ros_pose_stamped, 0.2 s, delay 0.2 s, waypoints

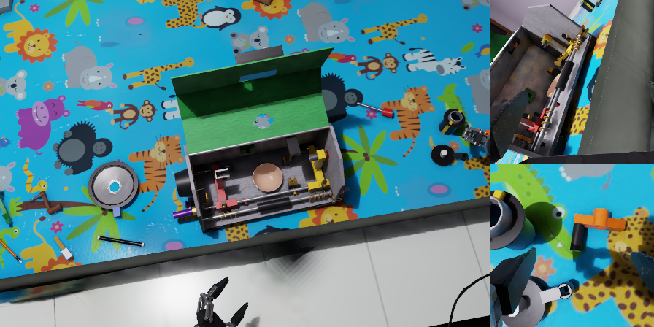R 558 -634 290, 43 -25 -87, -54 -84 -2, 86. L 280 70 306, 67 -74 -11, -52 -35 -78, 100. Camera 105 84 1605, 35 -6 -93, -17 -99 0
right_pose: {position: {x: 0.5577, y: -0.6338, z: 0.2904}, orientation: {x: 0.925, y: -0.277, z: 0.251, w: 0.062}}
right_gripper: {position: 0.0863}
left_pose: {position: {x: 0.2800, y: 0.0701, z: 0.3056}, orientation: {x: -0.483, y: 0.569, z: -0.665, w: 0.021}}
left_gripper: {position: 0.0995}

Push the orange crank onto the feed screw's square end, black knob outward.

right_pose: {position: {x: 0.5611, y: -0.6513, z: 0.2898}, orientation: {x: 0.915, y: -0.311, z: 0.246, w: 0.078}}
right_gripper: {position: 0.0872}
left_pose: {position: {x: 0.2800, y: 0.0699, z: 0.3055}, orientation: {x: -0.483, y: 0.569, z: -0.665, w: 0.021}}
left_gripper: {position: 0.1000}
